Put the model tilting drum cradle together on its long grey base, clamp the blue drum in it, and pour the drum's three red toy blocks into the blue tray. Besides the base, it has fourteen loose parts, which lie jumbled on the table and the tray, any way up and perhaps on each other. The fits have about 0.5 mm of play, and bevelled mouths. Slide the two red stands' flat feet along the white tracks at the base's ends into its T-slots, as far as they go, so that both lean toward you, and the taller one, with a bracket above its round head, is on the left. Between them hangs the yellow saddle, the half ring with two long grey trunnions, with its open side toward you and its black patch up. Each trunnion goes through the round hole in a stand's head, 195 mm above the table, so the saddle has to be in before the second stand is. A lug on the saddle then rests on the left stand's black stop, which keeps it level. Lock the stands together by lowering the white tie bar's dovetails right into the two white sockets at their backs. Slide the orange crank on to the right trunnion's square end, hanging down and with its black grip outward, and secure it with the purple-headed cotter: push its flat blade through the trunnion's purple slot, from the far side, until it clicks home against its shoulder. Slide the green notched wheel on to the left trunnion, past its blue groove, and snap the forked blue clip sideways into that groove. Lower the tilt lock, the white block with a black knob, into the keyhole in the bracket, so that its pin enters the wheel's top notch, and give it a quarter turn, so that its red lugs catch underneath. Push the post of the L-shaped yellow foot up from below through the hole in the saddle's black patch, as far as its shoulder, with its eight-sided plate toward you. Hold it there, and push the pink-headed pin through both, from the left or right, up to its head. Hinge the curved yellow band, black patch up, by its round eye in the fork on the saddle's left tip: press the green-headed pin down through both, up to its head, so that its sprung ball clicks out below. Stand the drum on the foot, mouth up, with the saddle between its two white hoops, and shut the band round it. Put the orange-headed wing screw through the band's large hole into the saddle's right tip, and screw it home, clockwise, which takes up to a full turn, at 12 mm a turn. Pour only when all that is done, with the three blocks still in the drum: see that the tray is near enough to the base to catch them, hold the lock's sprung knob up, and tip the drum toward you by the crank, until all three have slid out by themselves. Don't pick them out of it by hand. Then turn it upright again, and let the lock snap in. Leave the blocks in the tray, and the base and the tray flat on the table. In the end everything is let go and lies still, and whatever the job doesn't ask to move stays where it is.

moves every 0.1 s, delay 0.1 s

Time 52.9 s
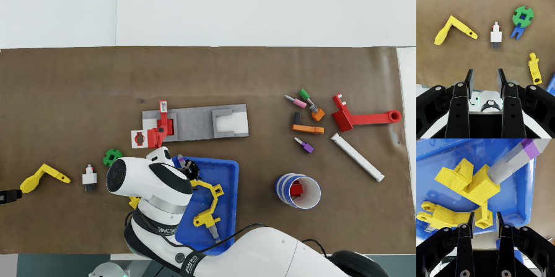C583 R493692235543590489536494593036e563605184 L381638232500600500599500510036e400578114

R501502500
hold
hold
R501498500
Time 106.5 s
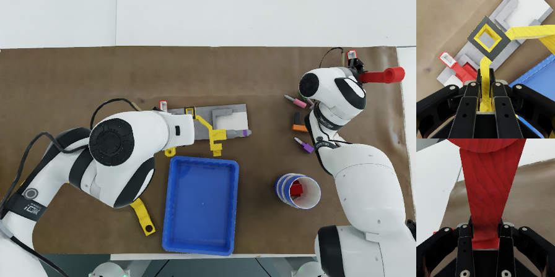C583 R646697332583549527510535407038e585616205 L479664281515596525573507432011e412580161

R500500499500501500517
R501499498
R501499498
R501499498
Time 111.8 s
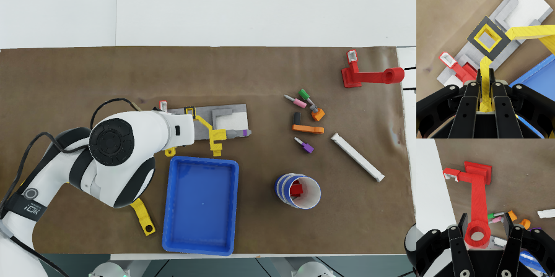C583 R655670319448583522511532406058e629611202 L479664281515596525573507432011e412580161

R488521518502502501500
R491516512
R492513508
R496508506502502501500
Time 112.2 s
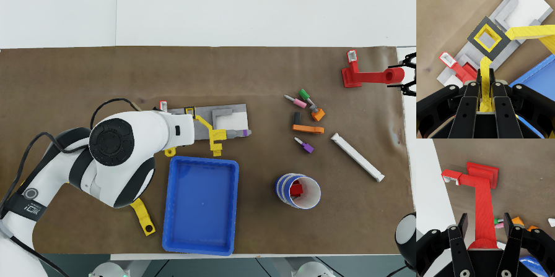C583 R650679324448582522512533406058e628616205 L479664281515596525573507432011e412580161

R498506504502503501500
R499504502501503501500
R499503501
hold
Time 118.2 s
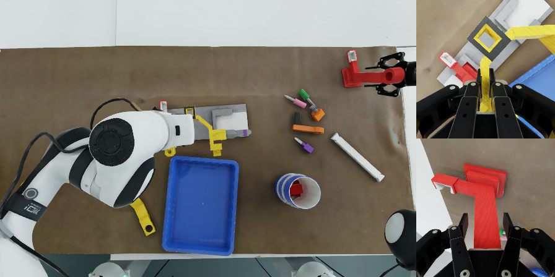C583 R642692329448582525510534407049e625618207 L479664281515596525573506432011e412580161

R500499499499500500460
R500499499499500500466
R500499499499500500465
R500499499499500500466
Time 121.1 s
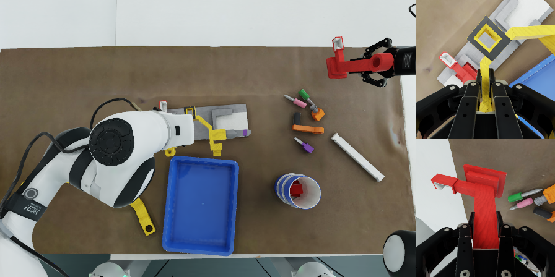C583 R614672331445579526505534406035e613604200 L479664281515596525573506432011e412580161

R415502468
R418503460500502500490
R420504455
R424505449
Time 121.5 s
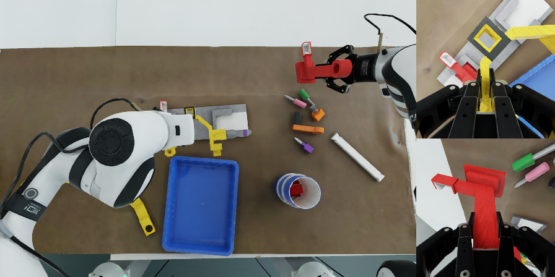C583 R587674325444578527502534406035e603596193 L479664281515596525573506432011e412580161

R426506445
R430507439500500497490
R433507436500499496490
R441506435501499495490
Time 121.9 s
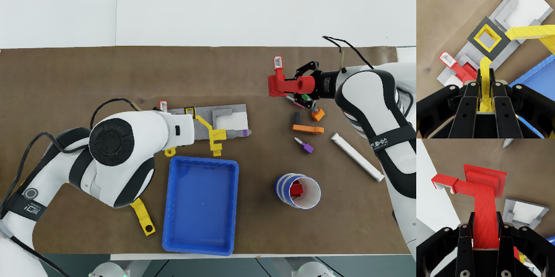C583 R562676313444578526502533405035e597589183 L479664281515596525573506432011e412580161

R449506436502499495490
R461506440502498494490
R469506443502498494490
R479507452502498495490
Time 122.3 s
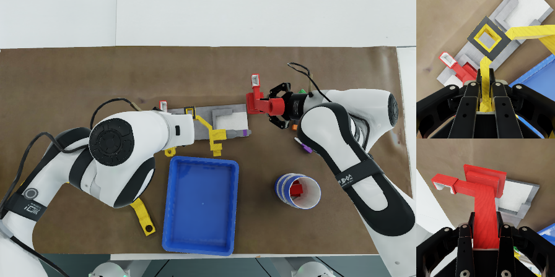C583 R544678298445579525503532405035e594583174 L479664281515596525573506432011e412580161

R484509459503498495490
R492511468503499495490
R496512475503499496490
R499510482503499496490
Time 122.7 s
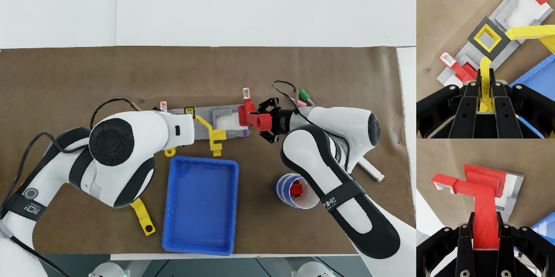C583 R538682289446581524505532405035e593581169 L479664281515596525573506432011e412580161

R500508486503499497490
R500505489504499498490
R500504491504499498490
R500502492504499498490
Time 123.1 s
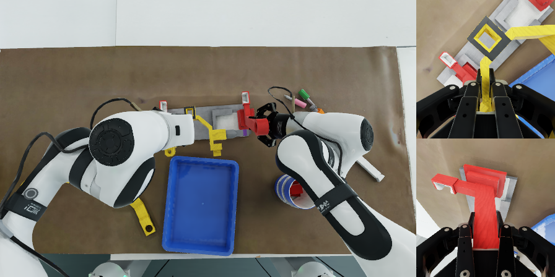C583 R537685286448582524506531405035e593581168 L479664281515596525573506432011e412580161

R500501493504499499490
R500499493504499499490
R500499494504499499490
R500499494504499499490
R500499494504499499490
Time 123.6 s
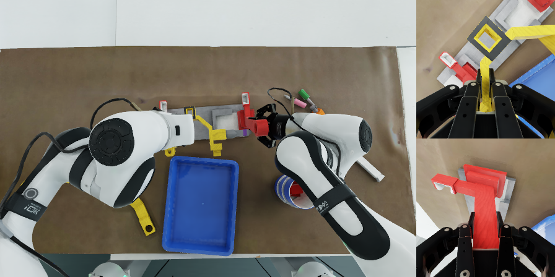C583 R537686286448582524505531405035e593581168 L479664281515596525573506432011e412580161

R499498493504499499490
R500497494503499500490
R501496495
R502496497
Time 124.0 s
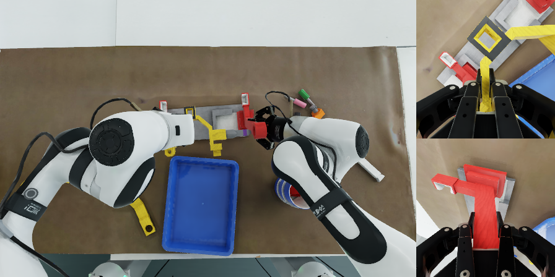C583 R537686285449582526506534406035e593580167 L479664281515596525573506432011e412580161

R502498500
R502499501
R501501502
R501502502
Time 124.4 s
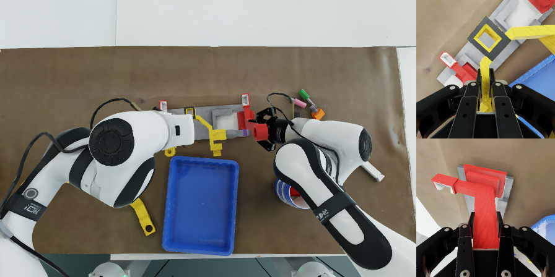C583 R537685284448581527506535406035e594580166 L479664281515596525573506432011e412580161

R500502502
R499502502
R499502501
R499502501
R499502501
R499502502
R499502502
R499502502
R499502502
R499502502
R499501502
R499501502
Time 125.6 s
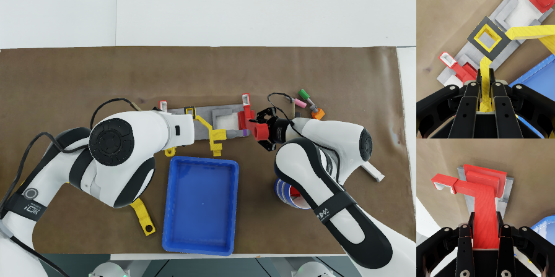C583 R537686284448581527506535406035e594580166 L479664281515596525573506432011e412580161

R499500502
R499499502
R499499502
R499499502
R499499502
hold
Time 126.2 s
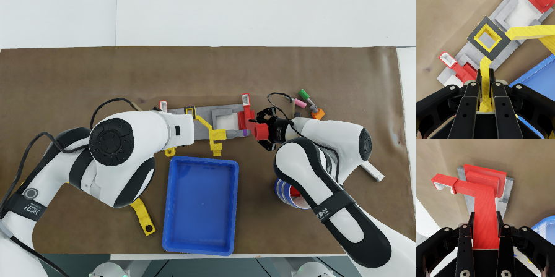C583 R537686284448581527506534406035e594580166 L479664281515596525573506432011e412580161

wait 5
R500502499
R500504499
R500506498
R500507498
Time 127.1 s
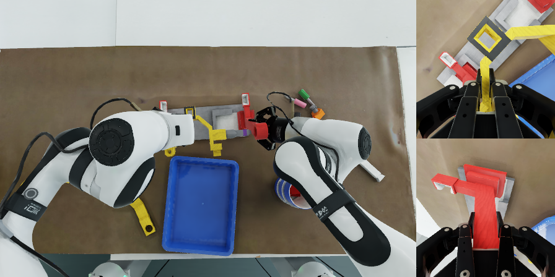C583 R537686285448581526506534406035e594580167 L479664281515596525573506432011e412580161

R501507498
R501507498
R498505498
R496504498
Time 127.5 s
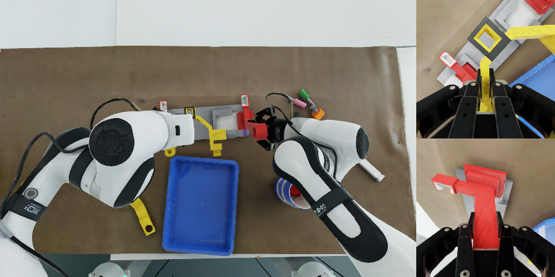C583 R537688284448581526506534406035e593581167 L479664281515596525573506432011e412580161

R493503498
R492502499
R492501500
R492501501
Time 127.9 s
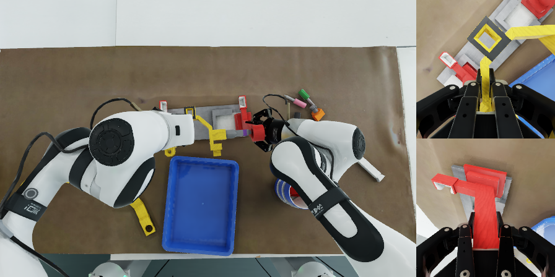C583 R535689283447581525507533406035e593581168 L479664281515596525573506432011e412580161

R494503502
R495505503
R496505502
R497504502
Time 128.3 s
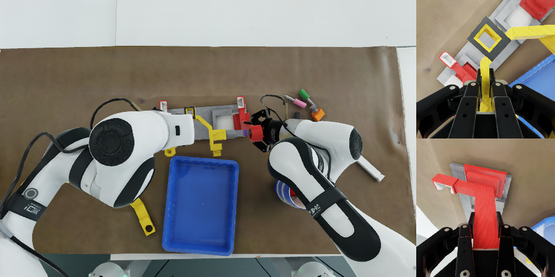C583 R534689283447581525507533406035e592581168 L479664281515596525573506432011e412580161

R498504502
R499504502
R499504502
R499503501
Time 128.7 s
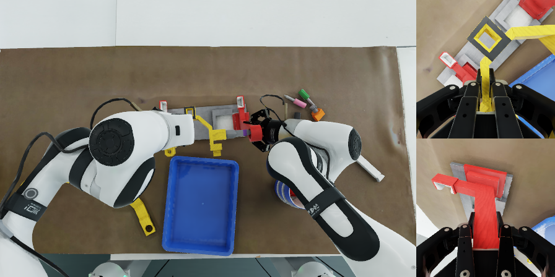C583 R533689283447581525507534406035e592581168 L479664281515596525573507432011e412580161

R499503500
R500503500
R501503499
R501502499
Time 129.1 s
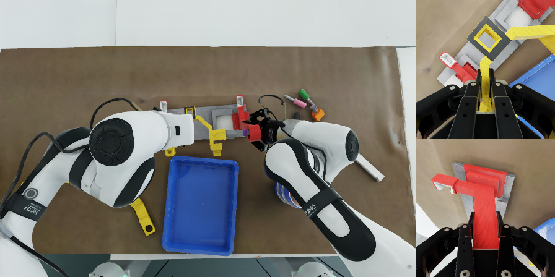C583 R533689284448581527506535406035e592581168 L479664281515596525573507432011e412580161

R501502498
R502502498
R502502498
R501502498
R502502498
R502502498
R502502498
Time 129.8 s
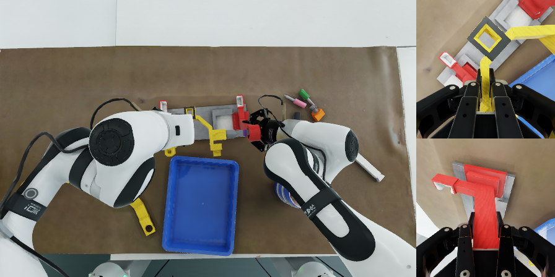C583 R533689284448581527506535407035e592581168 L479664281515596525573506432011e412580161

R502502498
R502502498
R502502498
R502502498
R502502498
R501500498
R500498497
R500498497
R500499497
R500499497
R500500497
R500500497
R500500497
R500500497
R500500497
R500500497
R500500497
R500500497
R500500497
R500500497500500500514
R500500497500500500510
R500500497500500500510
R500499498500500500505
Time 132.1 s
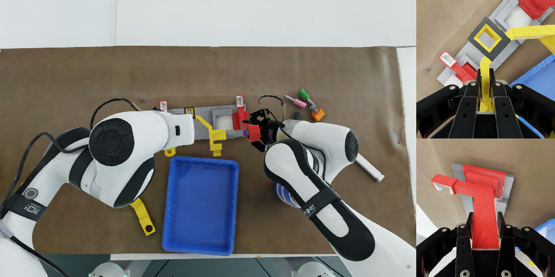C583 R533690283448581526506534406042e592581168 L479664281515596525573506432011e412580161

R498494502
R497494501
R497494501
R497494501
R497494501
R497494501
R498494501
R498495501
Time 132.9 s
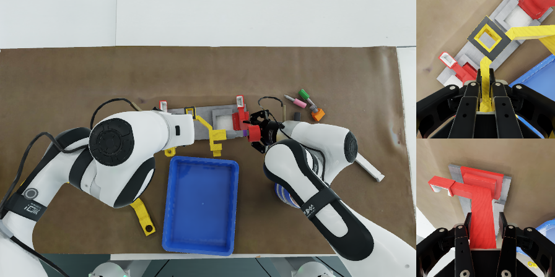C583 R533691283448582526506534406045e591581168 L479664281515596525573506432011e412580161

R500495502
R501496502
R501498502
hold
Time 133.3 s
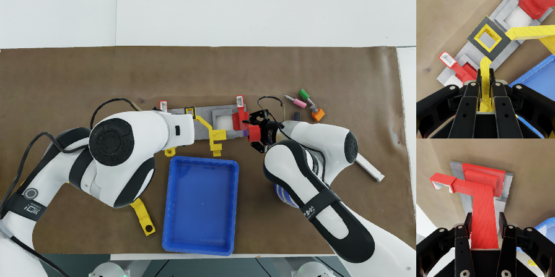C583 R532689283448581527506535406045e592581168 L479664281515596525573506432011e412580161

hold
R502501501
R502501501
R502501500
R502501500
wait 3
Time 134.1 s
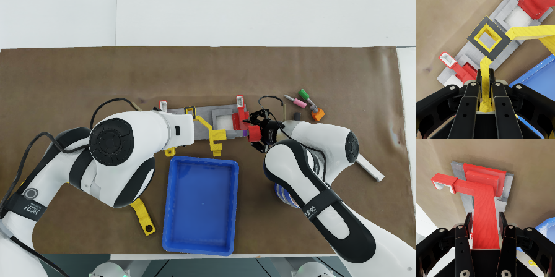C583 R533689283448581527506535406045e592581168 L479664281515596525573506432011e412580161

R508499499
R516497499
R519496498
R520495496
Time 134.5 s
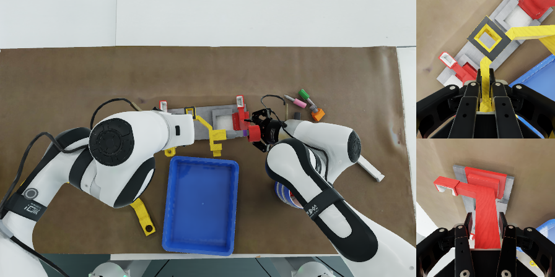C583 R535689284448581528505535406045e592581168 L479664281515596525573506432011e412580161

R516495493
R513496491500497500500
R509497491500496499500
R506499491500496499500
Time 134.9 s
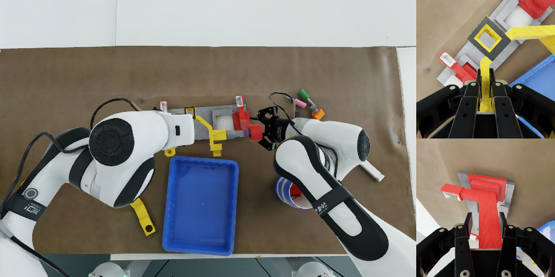C583 R539688285448581528503534406045e593580168 L479664281515596525573506432011e412580161

R504500491500496499500
R504501491500496499500
R504501491500496499500
R504501491500496499500
R504500492500497499500
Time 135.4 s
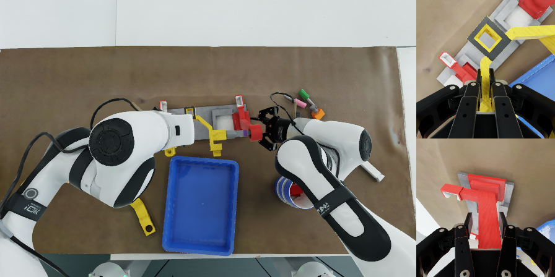C583 R539688285448581527504534406045e594580167 L479664281515596525573506432011e412580161

R503499494
R501499496
R500499498
hold
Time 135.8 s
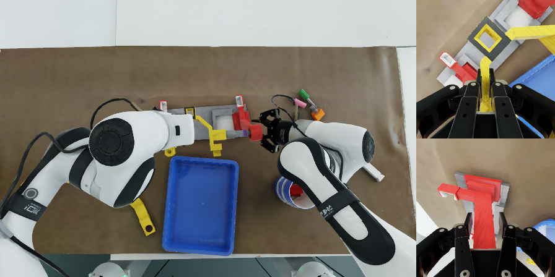C583 R540688283448581526506534406045e594580166 L479664281515596525573506432011e412580161

hold
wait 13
R503496500500500500492
R506491498500500500492
R511482495500500500492
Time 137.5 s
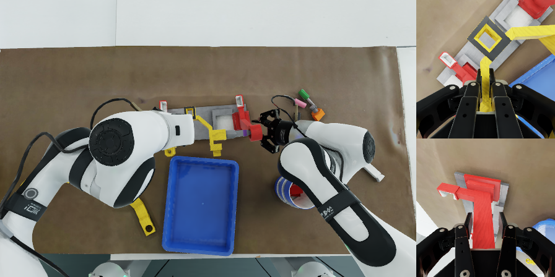C583 R540688283448581526506534406040e595579165 L479664281515596525573506432011e412580161

R514474492
R516472492498500501500
R517474492495501501500
R513491499491501501500
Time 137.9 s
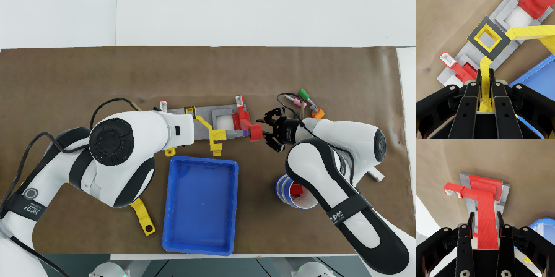C583 R544683283448582526508535406036e596579164 L479664281515596525573506432011e412580161

R508506508488501501500
R505525519484501501500
R503540530481501500500
R504551536480501499500
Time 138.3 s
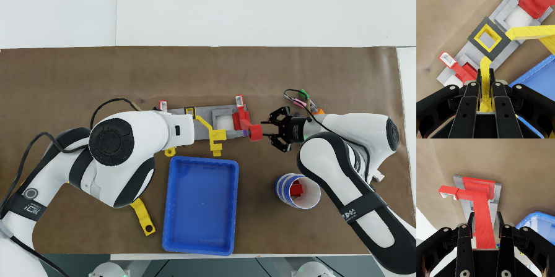C583 R547683282447584516508524403036e597579166 L479664281515596525573506432011e412580161

R505556538480501498500
R501552533484501499500
R497544527487502499500
R491532520492502500500
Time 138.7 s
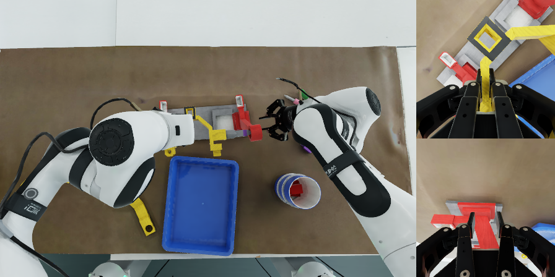C583 R549698288449586500509506401036e593588181 L479664281515596525573506432011e412580161

R487522514495501500500
R487514510497501501500
R486509507
R488506506
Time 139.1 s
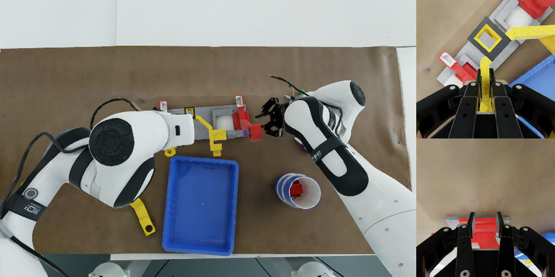C583 R547706291450587496509501400036e590593188 L479664281515596525573506432011e412580161

R489505507
R491504507
R492503508
R492503508
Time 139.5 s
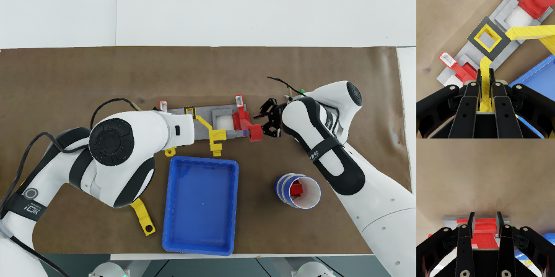C583 R546706290450586496509500400036e590594188 L479664281515596525573506432011e412580161

R492503508
R492503508
R493503508
R496502507
R499501505
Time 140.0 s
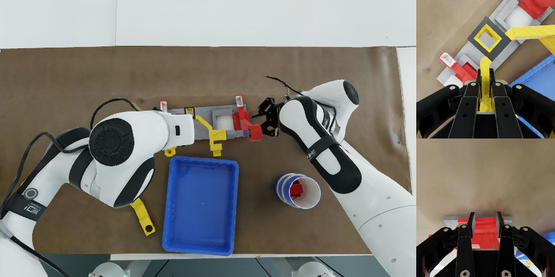C583 R544707291450586495508499400036e590595189 L479664281515596525573506432011e412580161

R501499503
R501498501
R500497500
R499498499
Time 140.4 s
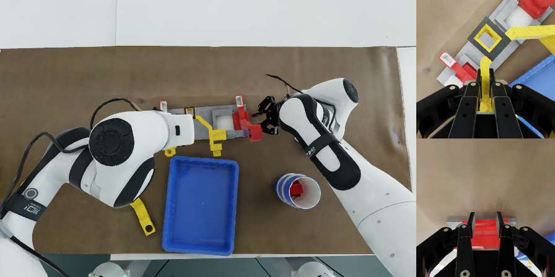C583 R545708293449586496507499400036e590596190 L479664281515596525573506432011e412580161

R498498498
R498498498
R499498498
R499498498
R500499498
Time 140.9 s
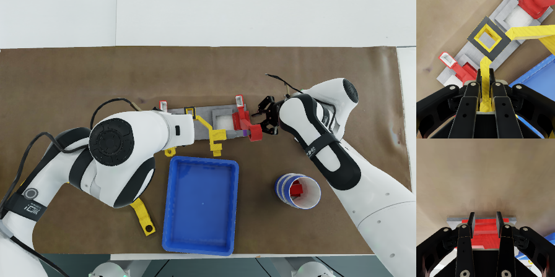C583 R544708293449586496507499400036e590596190 L479664281515596525573506432011e412580161

R500499498
R500499498
R501499498
R501499498
R501499498
R501499498
R501499498
R501499498
R498499498
R495500497
R494500497
R492500498
R490500499
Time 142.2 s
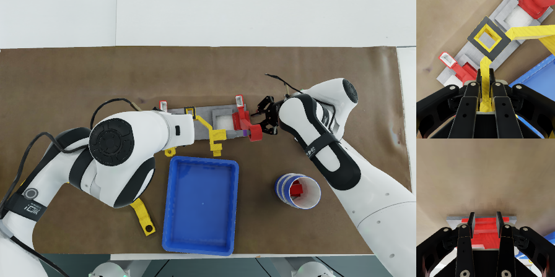C583 R544707292449586496507499400036e590596190 L479664281515596525573506432011e412580161

R490500499
R489500499
R489500498
R489501497
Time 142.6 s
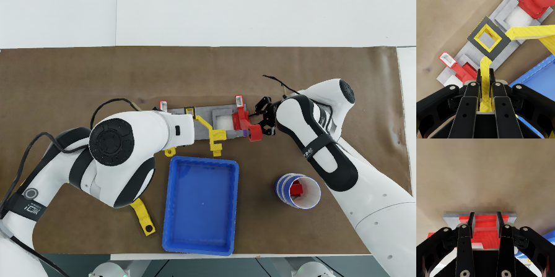C583 R541707292448585495508500400036e589596190 L479664281515596525573506432011e412580161

R491501497
R491502497
R490502497
R488502498
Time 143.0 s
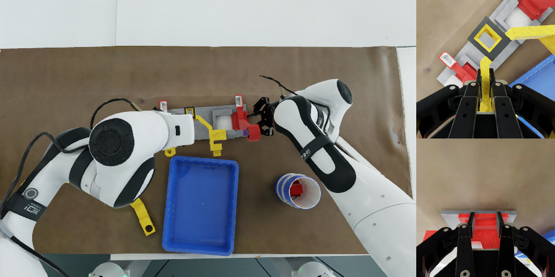C583 R540707291448585495509500400036e589595190 L479664281515596525573506432011e412580161

R487502500
R486502500
R485502501
R482502500
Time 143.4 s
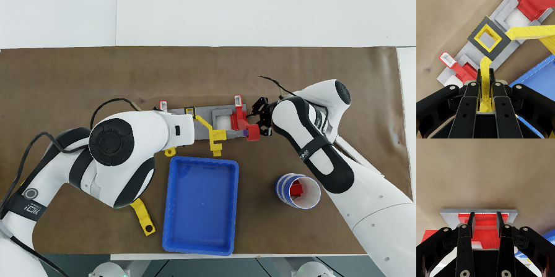C583 R539707291448585495509500400036e588595190 L479664281515596525573506432011e412580161

R480502499
R477502499
R477502499
R482502500
